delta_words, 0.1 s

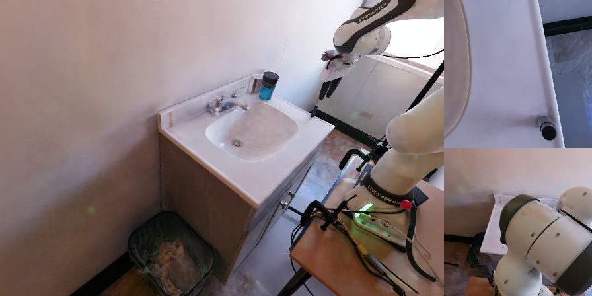R 528 447 930, 0 100 -1, 78 0 62, 47. Camera 575, 10 66 74, 99 -14 0

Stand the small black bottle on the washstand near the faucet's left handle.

R left 2 down 2 near 1 tipaway 0 close 1
